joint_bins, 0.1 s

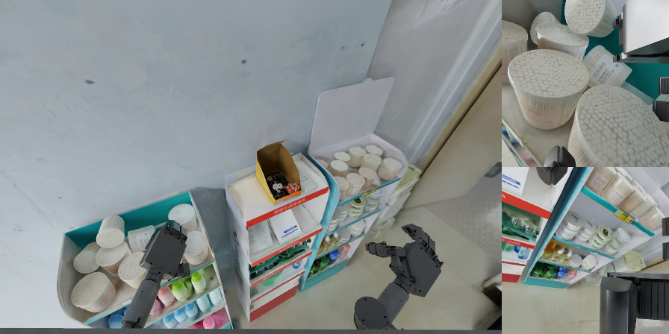R joints -107 90 -131 86 70 97 134, 422 -455 109, 72 16 -67, -17 98 5, 124, tips -60 -28 152, -102 -169 146, -78 -190 142, -6 -90 64. L joints -68 -80 -68 93 -52 24 -87, 406 293 81, 8 50 -86, 95 22 22, 108, tips -60 56 144, -84 175 130, -65 205 125, -11 105 32. Torso joints 386. Base. Camera 55 0 778, 75 0 -66, 0 -100 0

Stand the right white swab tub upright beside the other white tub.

128 128 128 128 128 128 128 255 128 128 128 128 128 128 128 128 128 128 128 128 133 124 123 140 124 119 138 222 128 128 128 128 128 128 128 128 128 128 128 128 128 128 128 128
